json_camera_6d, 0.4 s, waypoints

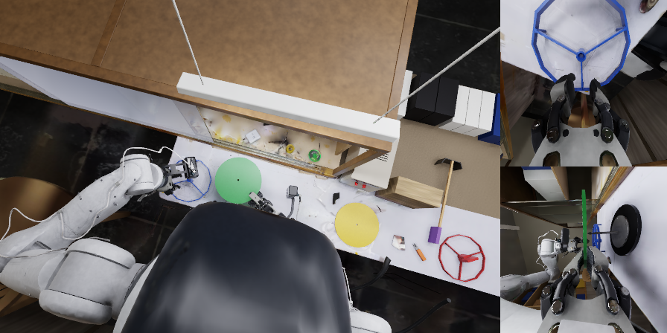R 6 98 947, -71 -69 17, 4 21 98, 5. L -268 56 982, 17 13 98, 24 95 -17, 24. Camera 1027, 0 -18 -98
{"right": {"position": [0.006, 0.098, 0.947], "rotation": [0.705, -0.698, 0.123, 0.036, 0.208, 0.977], "gripper": 0.005}, "left": {"position": [-0.268, 0.056, 0.982], "rotation": [0.955, -0.268, -0.129, 0.244, 0.954, -0.173], "gripper": 0.024}}

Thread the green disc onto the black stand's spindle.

{"right": {"position": [0.006, 0.100, 0.961], "rotation": [0.706, -0.698, 0.122, 0.037, 0.209, 0.977], "gripper": 0.000}, "left": {"position": [-0.268, 0.056, 0.982], "rotation": [0.955, -0.268, -0.130, 0.244, 0.954, -0.173], "gripper": 0.024}}
